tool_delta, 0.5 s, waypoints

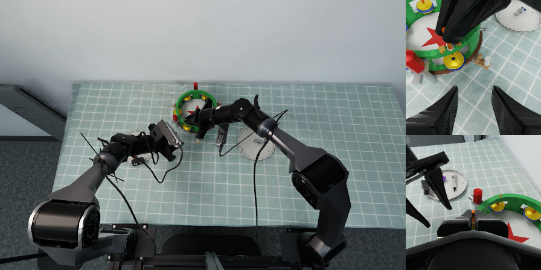R -48 706 351, -77 62 18, 22 -2 98, 4. L -92 736 293, 60 70 39, 54 0 -84, 39. Camera 851, 0 92 39, 100 0 0

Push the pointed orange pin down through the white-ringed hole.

R498500501500500501512 L499500500500500500499
